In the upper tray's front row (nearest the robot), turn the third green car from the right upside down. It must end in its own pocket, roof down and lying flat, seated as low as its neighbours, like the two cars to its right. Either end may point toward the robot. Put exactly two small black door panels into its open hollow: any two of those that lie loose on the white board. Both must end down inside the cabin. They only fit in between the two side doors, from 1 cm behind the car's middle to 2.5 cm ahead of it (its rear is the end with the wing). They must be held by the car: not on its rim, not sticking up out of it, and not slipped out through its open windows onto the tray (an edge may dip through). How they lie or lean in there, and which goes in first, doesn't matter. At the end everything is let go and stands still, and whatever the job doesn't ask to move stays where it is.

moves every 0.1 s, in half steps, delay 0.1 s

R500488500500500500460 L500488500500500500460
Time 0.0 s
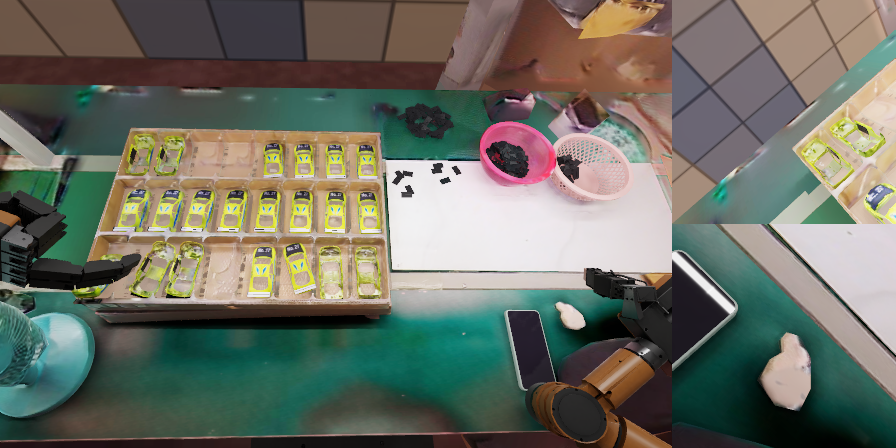C565 R645650288500583555400502497150e647640189 L381627307502561579600498499151e329613252

R500476500500500500460 L500476500500500500460
R500472500500500500461e520504527 L500472500500500500460e474468498
R500472500500500500463e526506536 L500472500500500500460e468462494
R498470504 L498476498500500502480
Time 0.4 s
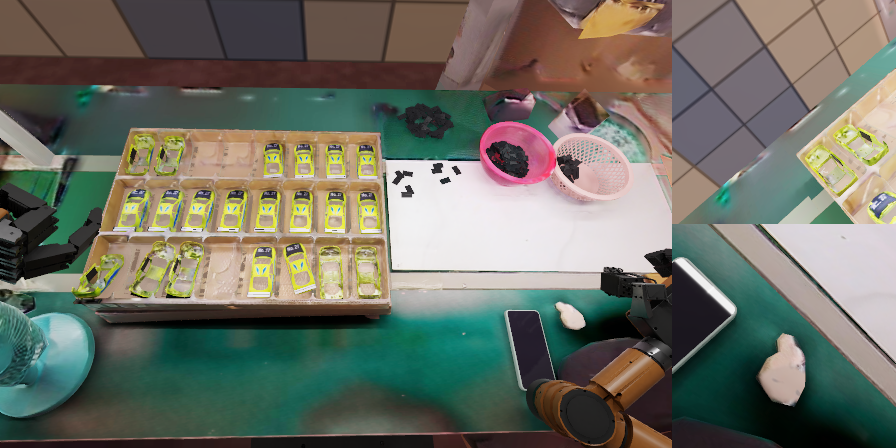C565 R645646288500584555400502497073e649641191 L381622307502561579600497499072e327609252

R500474502 L498474500500500500482
R500486500 L500486502
R500496500e507500510 Le490488495
Re507500510 Le490492493
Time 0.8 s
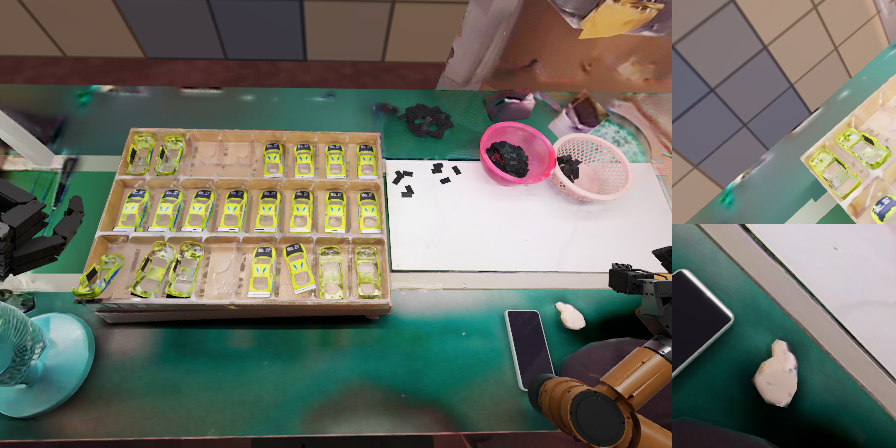C565 R645642288500583555400502497073e650641193 L381618307502561579600498499053e325606253

hold
hold
hold
L506496500e500496502
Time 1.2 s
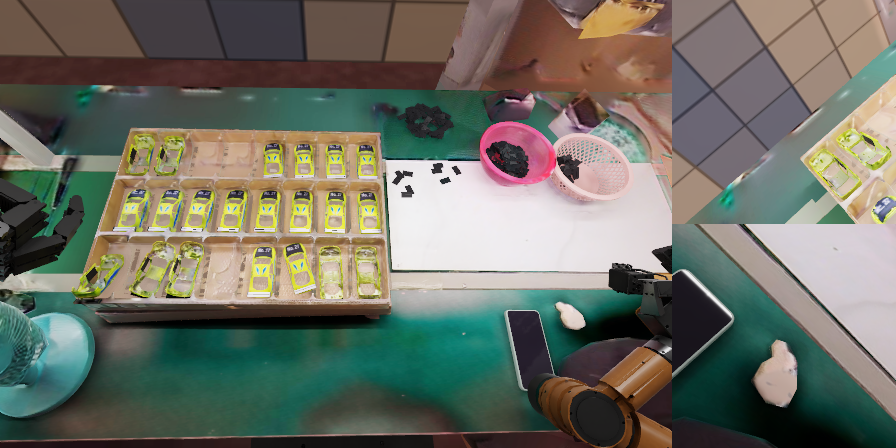C565 R645641288500583555400502497073e651641194 L381618307502561579600498499053e324604253

L524484503502504500500e501486512
L546470505504510500500e502472524
L564458504506514500500e504458532
L574448499506514502500e504446536
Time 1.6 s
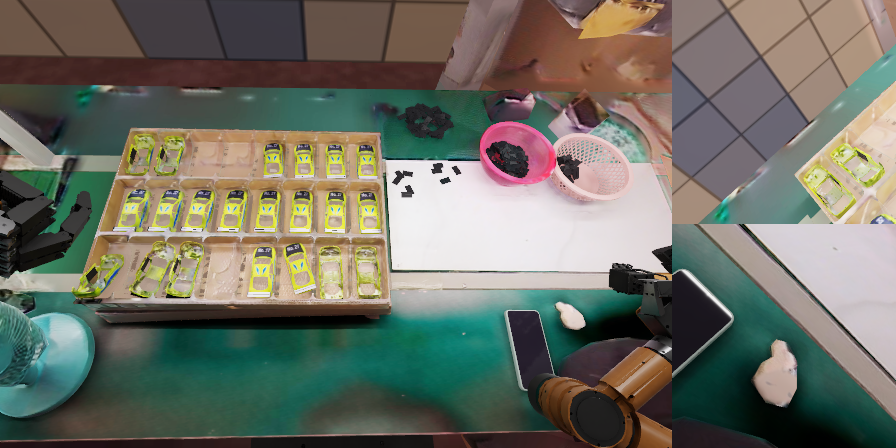C565 R645641288500583555400502497073e651641194 L388614308506560580600498495053e324600256

L579442491504514502500e504432536
L577440483504514502500e502422532
L572444472502512504500e499416524
L562448466500508506500e497412514
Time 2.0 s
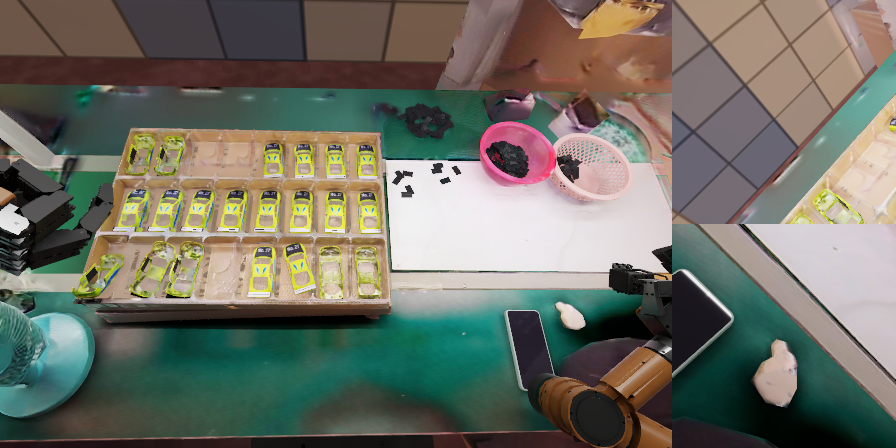C565 R645641288500583555400502497073e651641195 L405602305513558580599499485053e324586262

L548452463498504506500e494412504
L537458460496500506500e491416491
L526466462496496504500e489424483
L518486461494496508500e497444482
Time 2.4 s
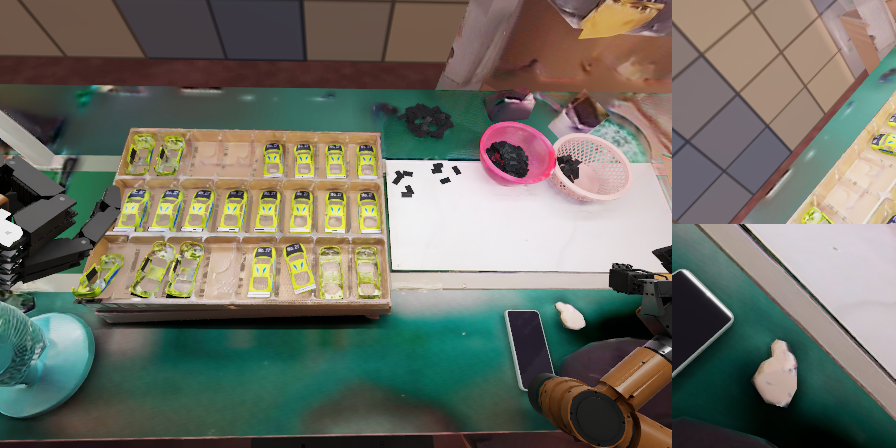C565 R645641288500583555400502497073e651641195 L415592297512560579599502484053e322567262

L514474471496494502500e496446476
L505482480496494502500e493460478
L503490488e497480488
L500498496e498494494
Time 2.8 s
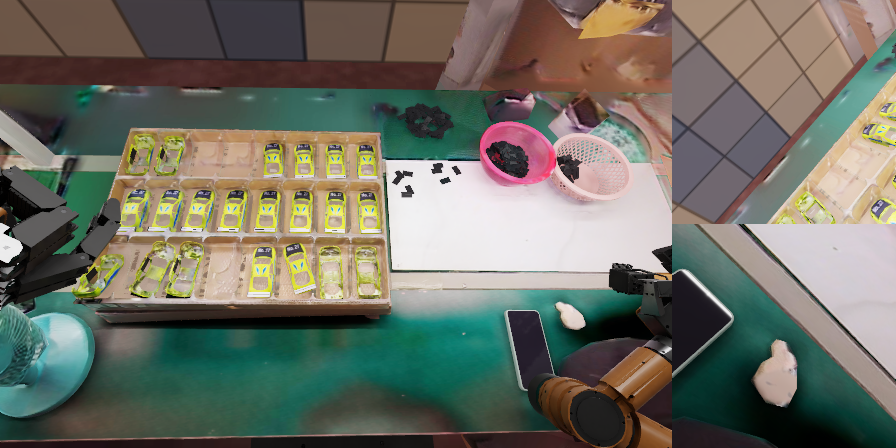C565 R645641288500583555400502497073e651641195 L417588291508563577599504487053e321558259

hold
hold
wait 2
L504502502498498498500e498498496
L516506507493494492500e500514502
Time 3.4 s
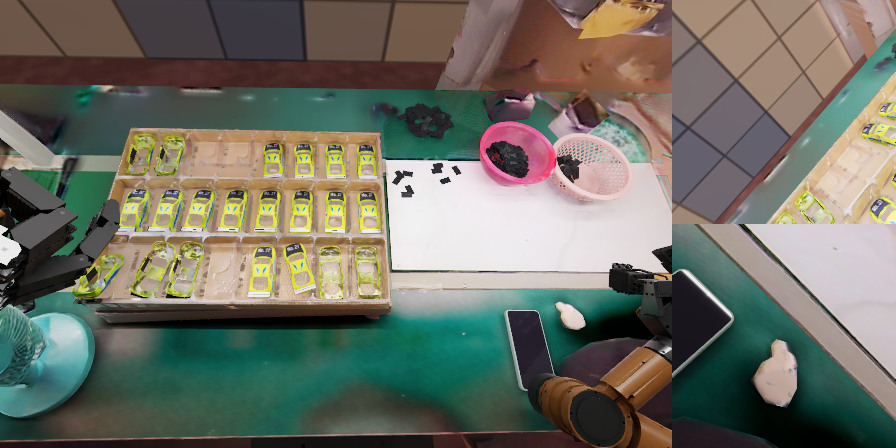C565 R645641288500583555400502497073e651641195 L417588291508564577599504487053e321558258

L529514514485490485500e505538510
L545524521479488479500e513558519
L563528522476488474500e520568525
L575544517468488474500e530576528
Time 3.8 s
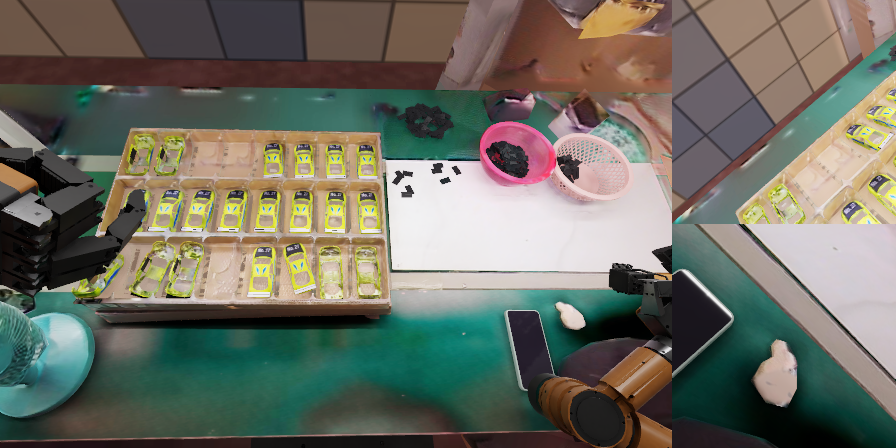C565 R645641288500583555400502497073e651641195 L425592295510572569599490496053e324566261

L592554510463488476500e542580533
L604564497461490482500e554578535
L618574479461496488500e568574536
L627582460464500492500e578568537
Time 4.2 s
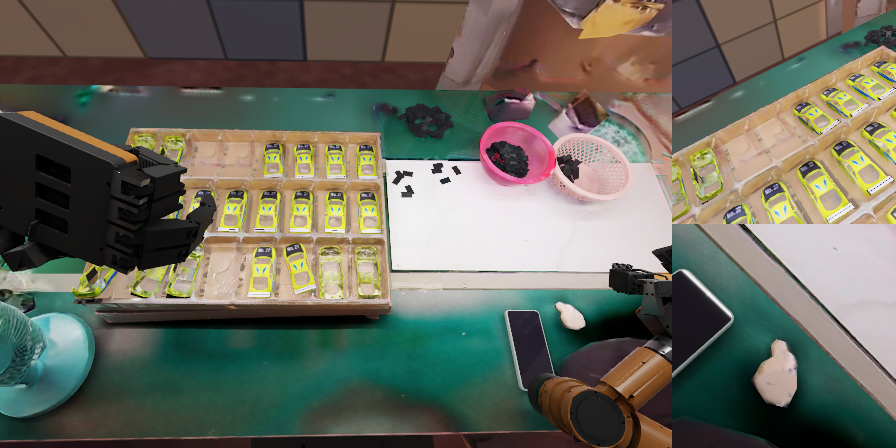C565 R645641288500583555400502497073e651641195 L445605296517586548596475509053e333583268

L628584440468502498500e582560533
L621584423472506504500e586548531
L612582411477510509500e586538529
L598576406483512511500e585528523
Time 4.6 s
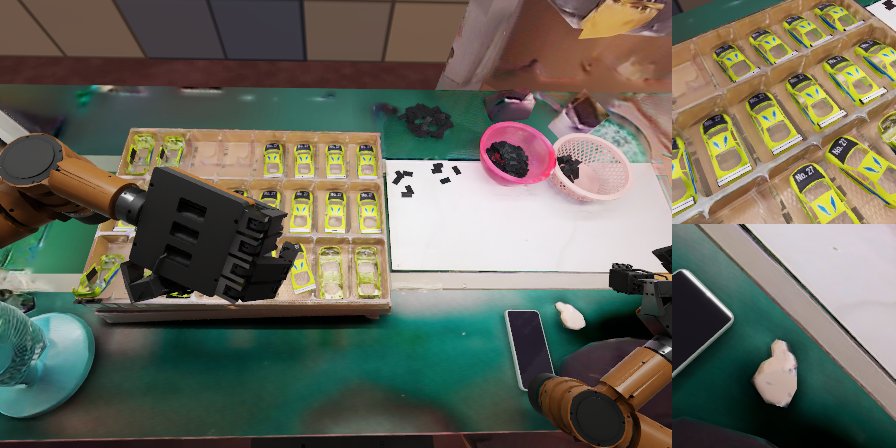C565 R645641288500583555400502497073e651641195 L472623283518595527597478513053e350594274

L580566409487512511500e575518519
L559554422493512510500e561512514
L540540440498510508500e546508509
L522522463498506506500e528504506
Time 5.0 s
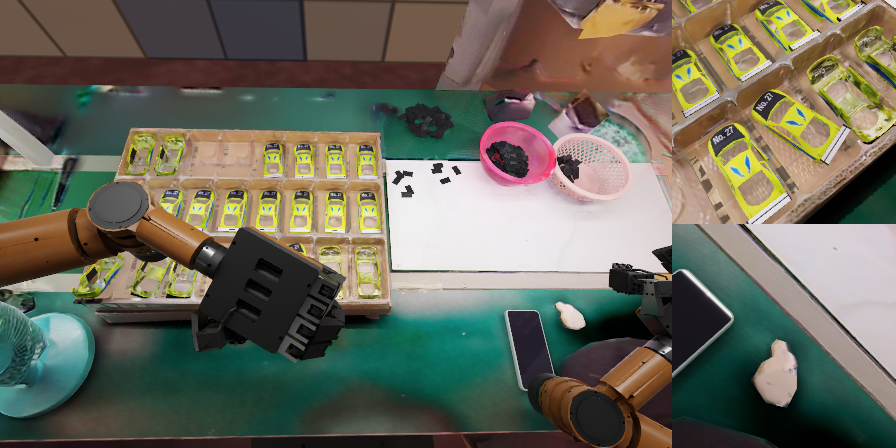C565 R645641288500583555400502497073e651641195 L487637266512598519599487506053e364598278

L509508487e510500503
hold
hold
hold
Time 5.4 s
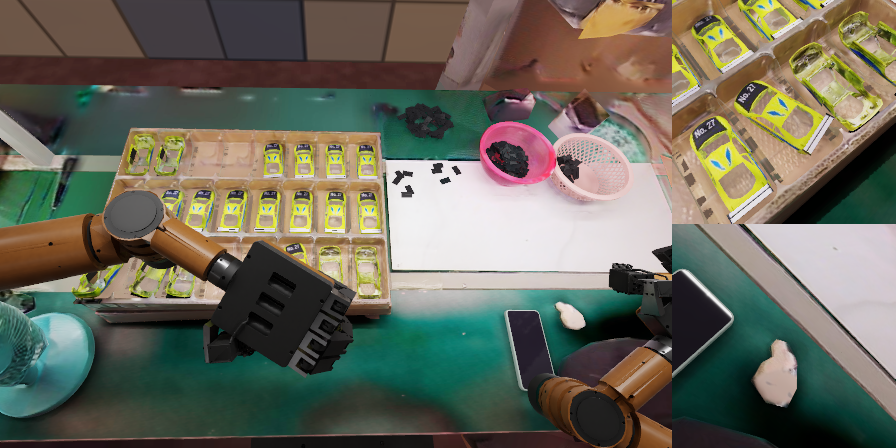C565 R645641288500583555400502497073e651641195 L489639263510598518599489505053e367599279

hold
R498500502e500500500
R493502510502498504500e502500504
R487504519503494508500e503502508
R480504527505490512500e505502514
R474504536507488514500e505504520
R467504544507488518500e502506526
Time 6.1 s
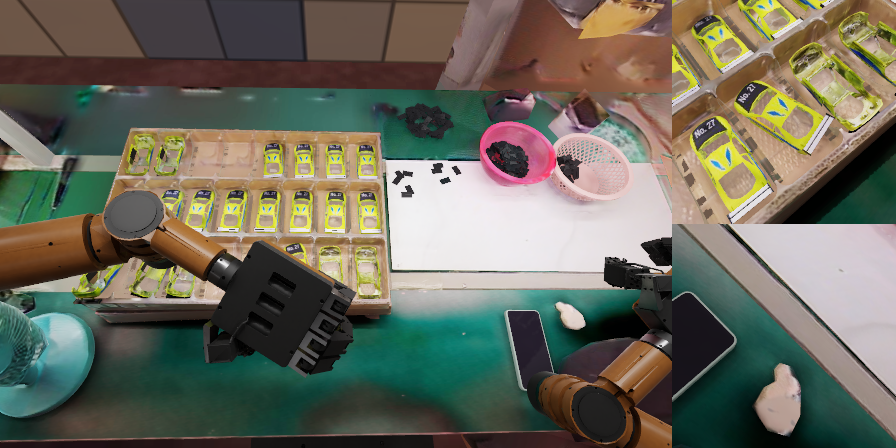C565 R641642293490581558401494492073e652642197 L489639263510598518599489505053e367599279

R461504550509486523500e502506530
R452502555510482527500e506504532
R446500559510480529500e508504537
R442498562510480533500e505504542
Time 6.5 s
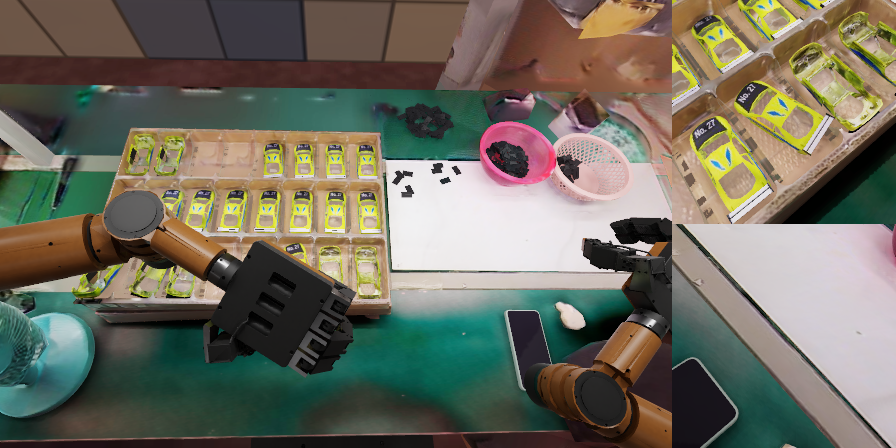C565 R632643304469573561405477479073e653642204 L489639263510598518599489505053e367599279

R436494564512480537500e505502546
R430490564511478541500e507502549
R424486561509478543500e507500551
R422480559509478547500e507498555
